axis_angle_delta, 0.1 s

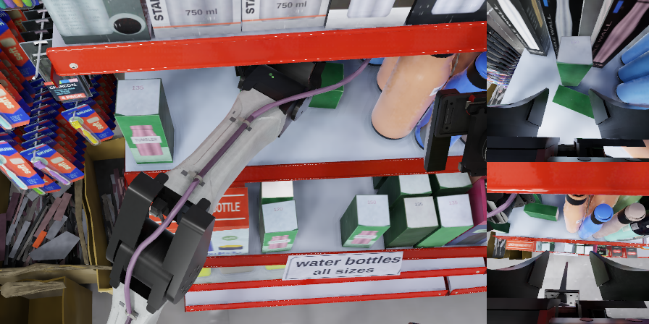R 274 -273 296, 83 1 -56, 0 -100 -1, 87. L 530 -60 165, 91 15 -40, 17 -99 2, 86. Camera 18 32 884, 38 -4 -93, -11 -99 0

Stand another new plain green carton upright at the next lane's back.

right position: 0.0 0.0 0.0
left position: 0.9 -0.7 -2.6; rotation: 0.40 0.69 -0.60 4.1; gripper: 8.7
